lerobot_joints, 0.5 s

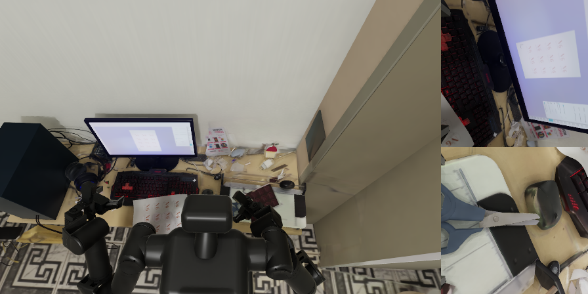R joints 20 -34 21 -148 20 71 50, 272 -123 40, 31 48 -82, 85 -53 1, 107. L joints 28 22 67 -155 -1 74 -86, 255 435 279, 76 -29 -58, -37 -93 -2, 107. Camera -103 -48 1281, 52 2 -85, 4 -100 0
{"right_j1.pos": 20.2, "right_j2.pos": -33.7, "right_j3.pos": 21.3, "right_j4.pos": -148.0, "right_j5.pos": 20.4, "right_j6.pos": 71.0, "right_j7.pos": 49.6, "right_grip.pos": 100, "left_j1.pos": 27.7, "left_j2.pos": 22.3, "left_j3.pos": 66.7, "left_j4.pos": -155.0, "left_j5.pos": -0.8, "left_j6.pos": 74.4, "left_j7.pos": -85.5, "left_grip.pos": 100}

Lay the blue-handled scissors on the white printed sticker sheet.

{"right_j1.pos": 21.2, "right_j2.pos": -33.2, "right_j3.pos": 20.9, "right_j4.pos": -147.2, "right_j5.pos": 20.1, "right_j6.pos": 70.0, "right_j7.pos": 49.3, "right_grip.pos": 100, "left_j1.pos": 27.7, "left_j2.pos": 22.3, "left_j3.pos": 66.7, "left_j4.pos": -155.0, "left_j5.pos": -0.8, "left_j6.pos": 74.4, "left_j7.pos": -85.5, "left_grip.pos": 100}
